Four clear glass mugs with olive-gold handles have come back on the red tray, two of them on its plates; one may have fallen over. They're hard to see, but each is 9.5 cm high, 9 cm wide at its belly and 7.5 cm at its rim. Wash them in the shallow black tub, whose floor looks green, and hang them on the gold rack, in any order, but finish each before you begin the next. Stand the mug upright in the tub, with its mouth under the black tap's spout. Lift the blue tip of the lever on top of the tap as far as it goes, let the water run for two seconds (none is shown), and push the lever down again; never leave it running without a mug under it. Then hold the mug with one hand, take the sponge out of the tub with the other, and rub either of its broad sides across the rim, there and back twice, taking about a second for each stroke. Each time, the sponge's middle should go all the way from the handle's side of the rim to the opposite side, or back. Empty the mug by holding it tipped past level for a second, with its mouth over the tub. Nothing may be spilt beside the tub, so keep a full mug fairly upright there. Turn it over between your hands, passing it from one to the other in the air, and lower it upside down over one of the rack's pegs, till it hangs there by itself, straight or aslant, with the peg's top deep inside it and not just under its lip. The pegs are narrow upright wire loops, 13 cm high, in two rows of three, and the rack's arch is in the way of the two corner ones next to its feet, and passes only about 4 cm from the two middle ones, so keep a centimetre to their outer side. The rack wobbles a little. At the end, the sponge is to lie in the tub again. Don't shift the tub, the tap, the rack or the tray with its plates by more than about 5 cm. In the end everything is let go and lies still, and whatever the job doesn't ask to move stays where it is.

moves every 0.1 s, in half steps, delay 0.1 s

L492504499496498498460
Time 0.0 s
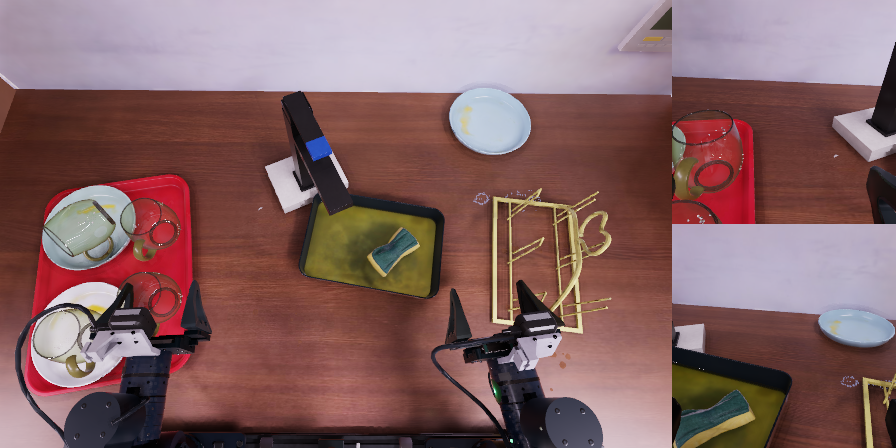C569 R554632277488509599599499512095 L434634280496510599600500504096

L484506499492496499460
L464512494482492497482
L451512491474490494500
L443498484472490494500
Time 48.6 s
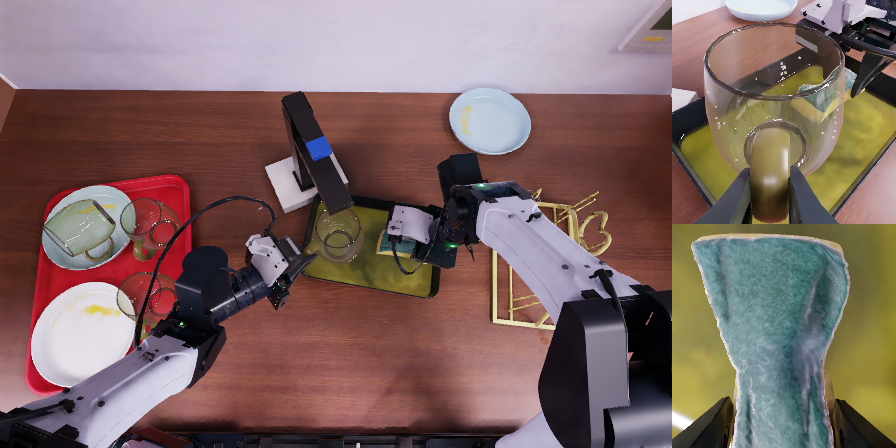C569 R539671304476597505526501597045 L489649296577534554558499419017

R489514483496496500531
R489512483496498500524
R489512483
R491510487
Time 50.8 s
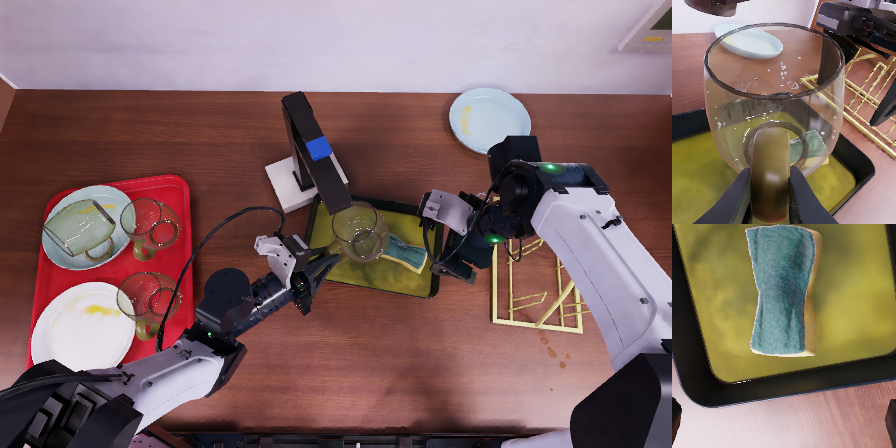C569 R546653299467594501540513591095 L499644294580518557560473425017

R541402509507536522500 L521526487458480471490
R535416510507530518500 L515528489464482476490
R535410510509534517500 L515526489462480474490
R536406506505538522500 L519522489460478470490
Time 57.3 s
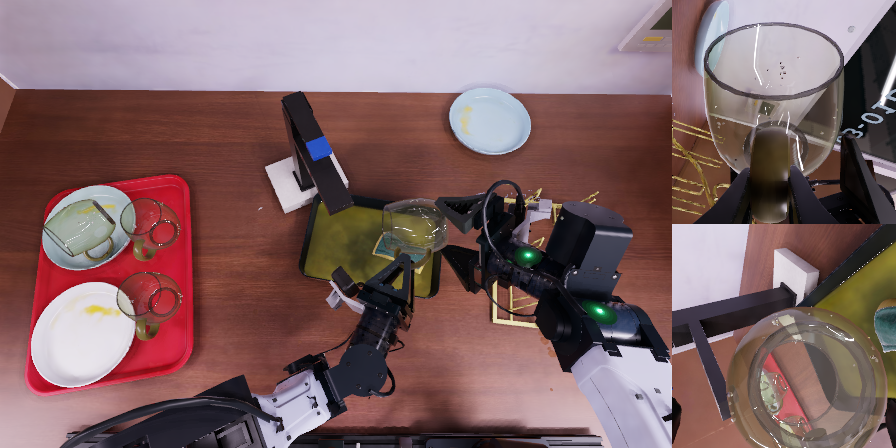C569 R540629301440550562526586457096 L527635290546500589469406516017

R486546503486504503500 L508500496
R484542503488502503500 L508500496
R482542503488502503500 L508500496
R480540503490502503500 L508500496
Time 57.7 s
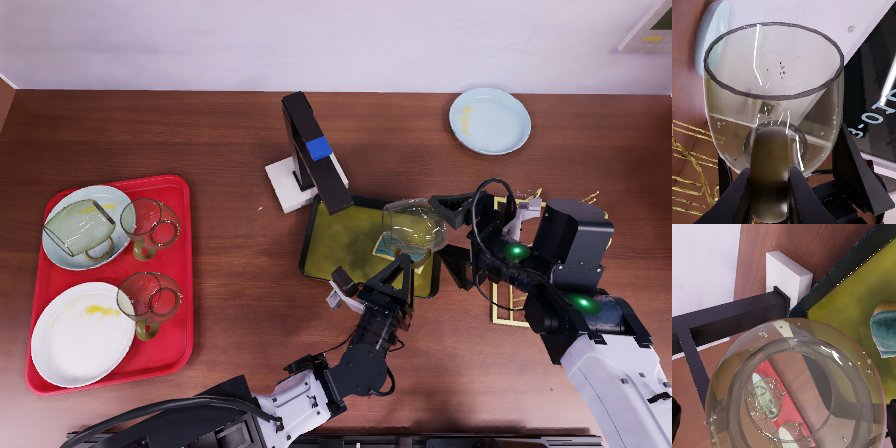C569 R538632303441551562526585454096 L527635290546500589470406516017

R480538503490502505500 L510500495
R482538499490500505500 L510500493
R486538497488500505460 L513500491500506498490
R488534495490500503460 L513498489500506498490
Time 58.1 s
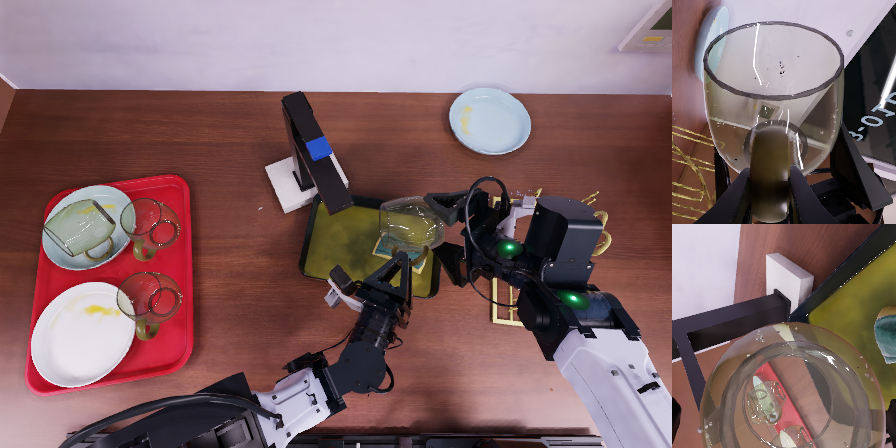C569 R537633304441551562525585454091 L526635291545500589470406515017

R488528495492500503460 L515498487500508498490
R488526495492498503460 L515496487500508498490
R488528495492498503460 L515498489500508498490
R488526495492498503490 L515496489500508498490
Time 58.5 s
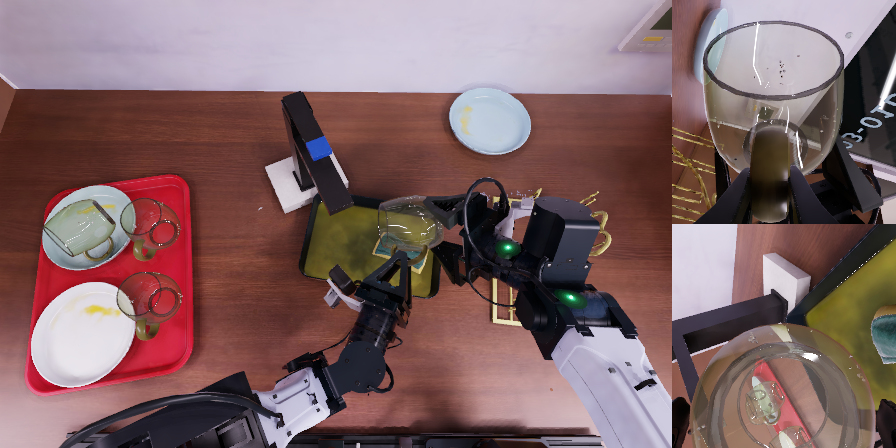C569 R537634304441552562525585453087 L526636291545500589470406515017

R488524495492498503490 L515496489500508498490
R490524493492500503490 L515494489500508498490
R490524495492500503490 L515494489500508498490
R490524495492500503490 L515494489500508498490
R490524493492498503490 L515494489500508498490
R490524493492498503490 L515494489500508498490
R490522493492498503490 L515494489500508498490
R490522493492498503514 L515494489500508498490
R490522495494500502510 L515494489500508498490
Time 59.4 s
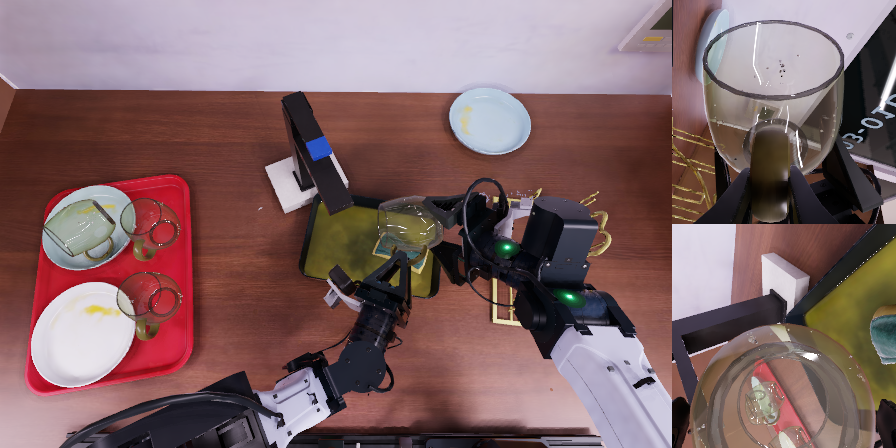C569 R537634304441552562525585453087 L526636291545500589470406515017

R490522495492500503509 L515494489500508498490
R490516493494498502500 L506492496
R496502496 L489496509
R496496498 L477500517500488500490
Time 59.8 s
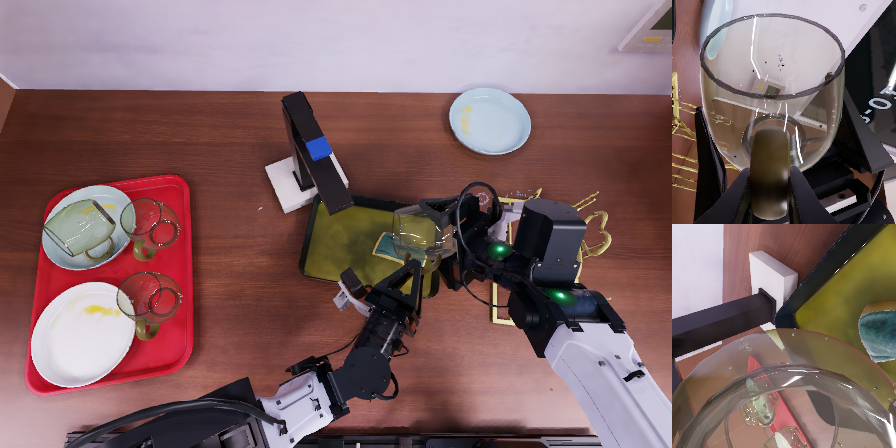C569 R536637304441554560525583450096 L531635287553500585471406518017

R494494500 L477500517500488500490
R490490501 L477500515500488500490
R492490501 L479500515500488500490
R494492500 L479500513500490500490
R498492502 L483502511500490500490
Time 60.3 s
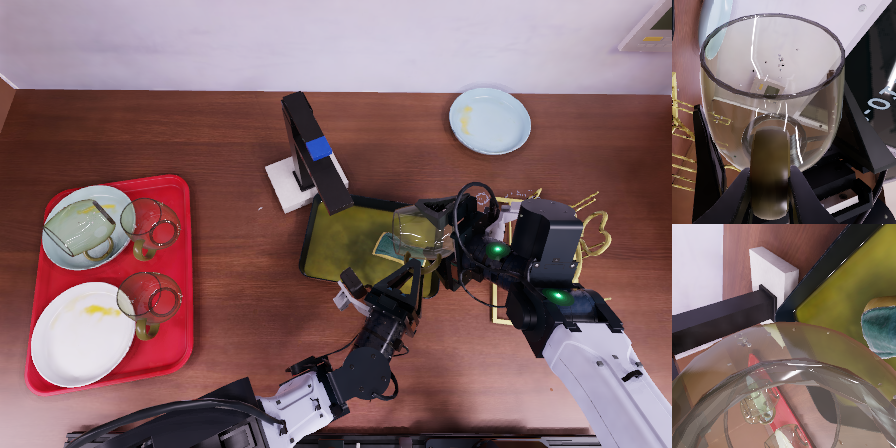C569 R535637303441554560525583450096 L531635287552500585470406518017

R500492502 L483502511500490500490
R500492502 L485502509500492500490
R502492504 L488502507500494500490
R504494504 L490502505
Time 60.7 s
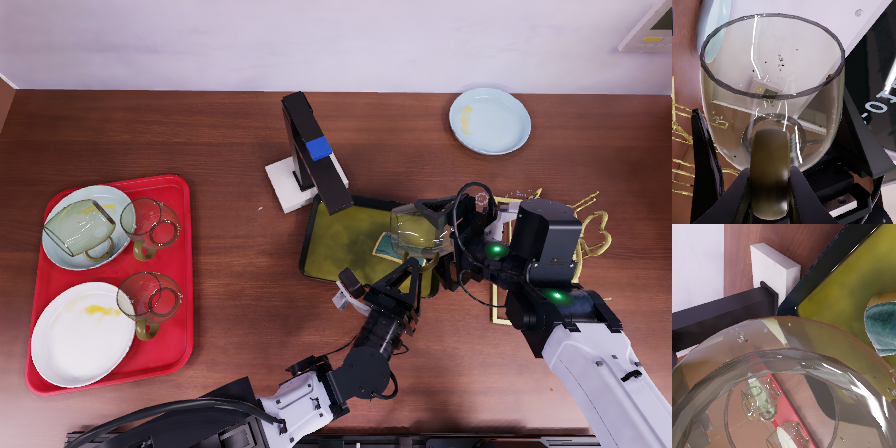C569 R534637303440553559525583450096 L530635288551499586469406517017

R504494504 L494504502
R504494504 L494504502
R504494504 L494504502
R504494504 L494504502
R504496504 L496504502
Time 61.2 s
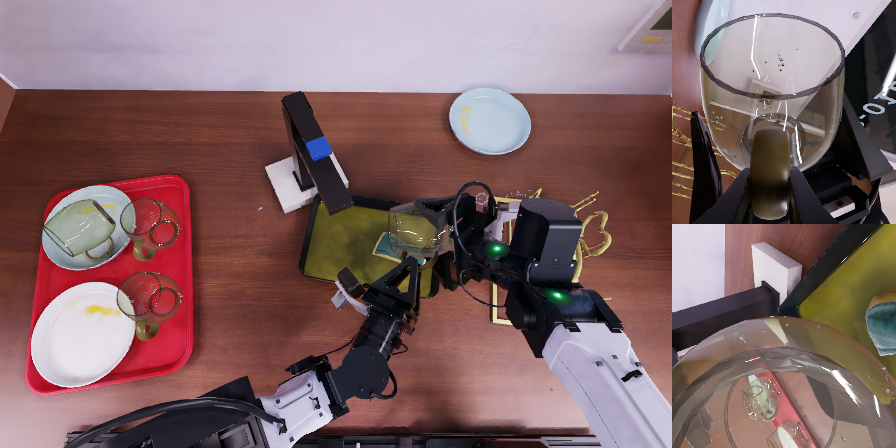C569 R534637303440553559524583450096 L530635288550499587469406517017

R504498502
L502502498
L504502496
L504502496
L504500498
L504502498
L504500498
hold
R500498500500500500460
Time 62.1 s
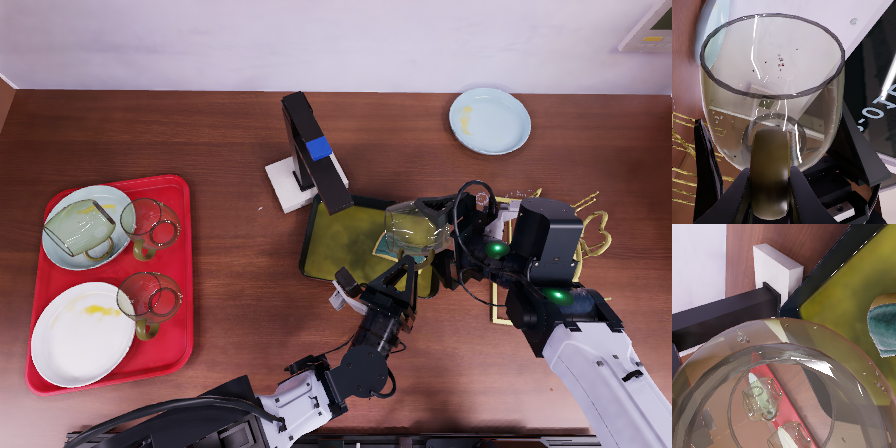C569 R534636304440553560525583451096 L529635289549499587469406516017

R500498500500500500460
R500500500500500500460
R500500500500500500460
R500500500500500500460
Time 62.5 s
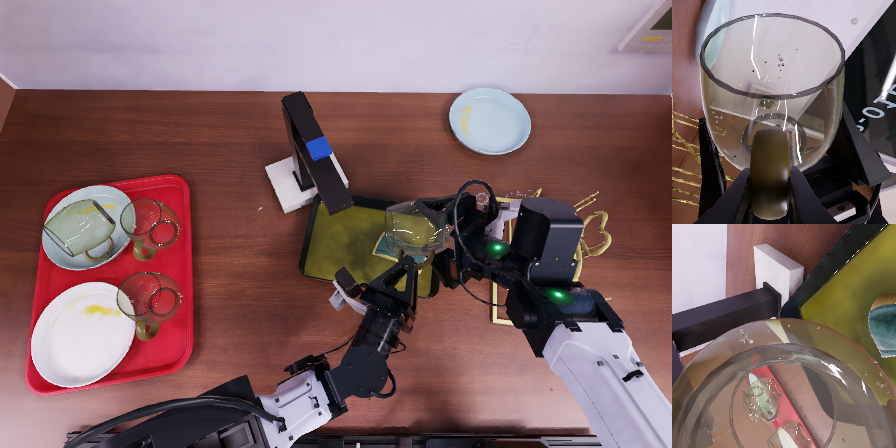C569 R534636304440553560525583451093 L529635289549499587469406517017

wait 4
L502500498500500500540
L502500500500500500540
L500502500500500502537
R496494500 L500502500500500502511
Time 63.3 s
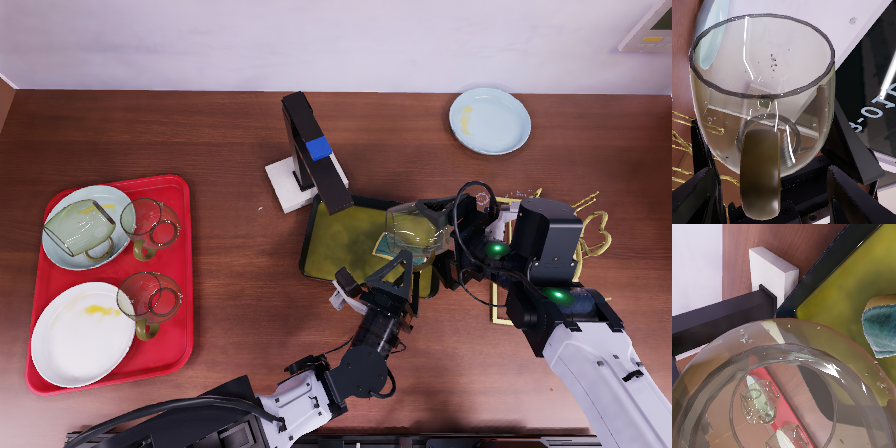C569 R535637304441554560525583449093 L529635289549499587469406516058

R496494500 L502502500500500502505
R496494500
R496494500
R496496500
R496496500
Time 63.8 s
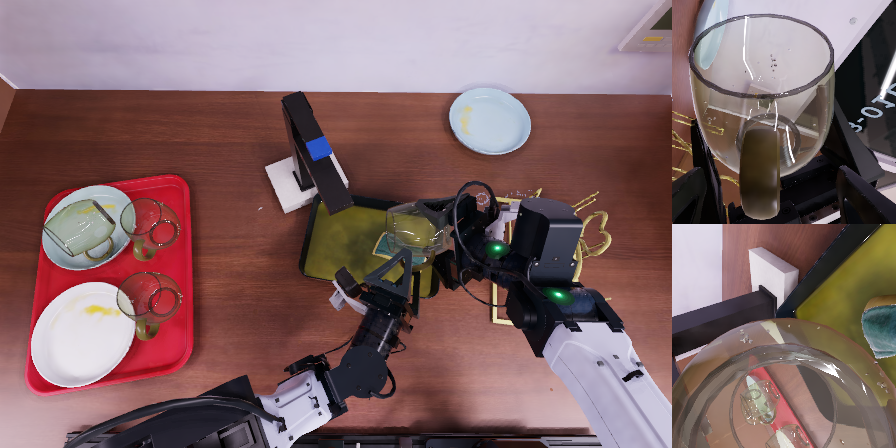C569 R535637304441554560525583449093 L529635289549499587469406516065

R498496498
hold
hold
L491502487
